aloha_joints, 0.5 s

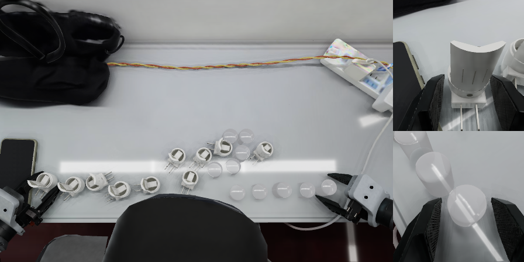R joints 14 -53 -11 15 20 -15 75, 166 -252 24, 32 69 -65, 90 -43 -1, 47. L joints 38 32 28 23 -36 -31 -66, 95 313 16, 84 -34 -42, -37 -93 2, 42. Camera 95 6 707, 21 3 -98, 15 -99 0
[0.659, 0.560, 0.490, 0.409, -0.628, -0.546, -1.155, 0.51, 0.239, -0.925, -0.197, 0.261, 0.343, -0.264, 1.316, 0.57]

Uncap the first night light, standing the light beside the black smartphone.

[0.842, 0.592, 0.577, 0.258, -0.756, -0.496, -1.201, 0.52, 0.311, -0.983, -0.305, 0.240, 0.473, -0.265, 1.411, 0.57]
